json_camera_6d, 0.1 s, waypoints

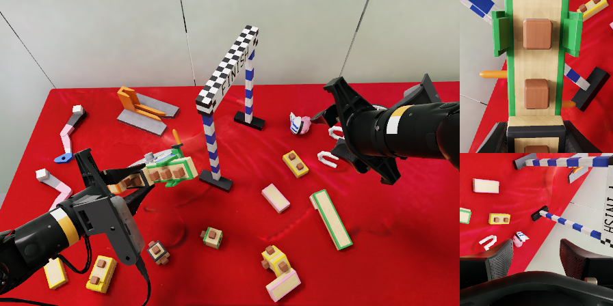R 154 -30 492, -33 -5 94, -57 -78 -24, 55. L -150 43 546, 58 -40 71, 35 91 22, 31. Camera 693, -4 -52 -85
{"right": {"position": [0.154, -0.030, 0.492], "rotation": [-0.749, 0.621, -0.231, -0.574, -0.782, -0.242], "gripper": 0.055}, "left": {"position": [-0.150, 0.043, 0.546], "rotation": [0.734, -0.119, -0.669, 0.351, 0.909, 0.224], "gripper": 0.031}}

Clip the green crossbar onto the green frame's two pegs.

{"right": {"position": [0.162, -0.093, 0.508], "rotation": [-0.455, 0.875, 0.168, -0.852, -0.373, -0.367], "gripper": 0.055}, "left": {"position": [-0.171, -0.014, 0.521], "rotation": [0.748, 0.185, -0.637, 0.203, 0.851, 0.485], "gripper": 0.000}}
